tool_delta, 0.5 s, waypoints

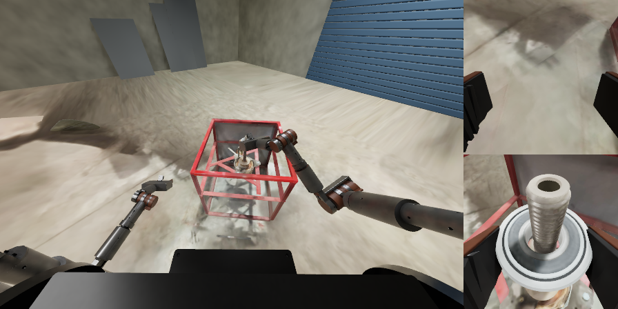R 86 494 610, -30 56 77, 93 0 37, 52. L -465 766 517, -3 66 75, 100 3 1, 72. Base. Camera 1030, 0 70 71, 100 0 0

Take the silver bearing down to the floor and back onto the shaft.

R456500529500500500459 L500500500500500500500 B500500500
